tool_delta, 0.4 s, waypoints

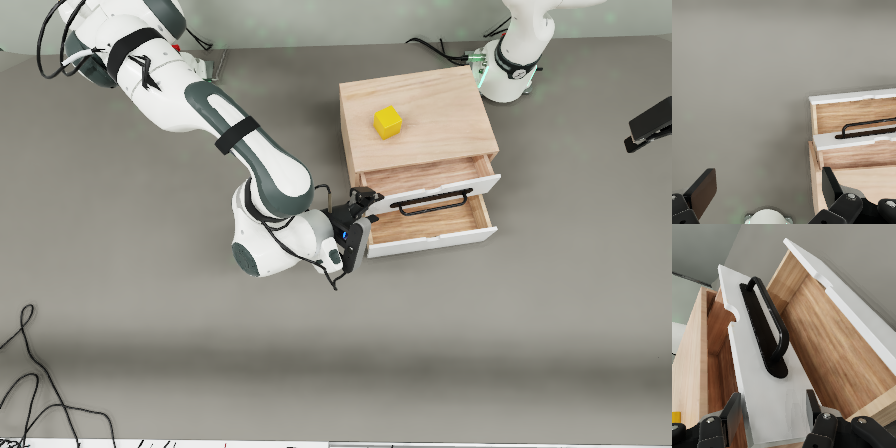R 65 757 311, 70 53 48, -19 79 -58, 57. L 444 444 273, 2 100 8, -100 3 -5, 89. Camera 930, -4 94 34, 100 4 0

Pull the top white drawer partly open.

R505463436499503502532 L500500500
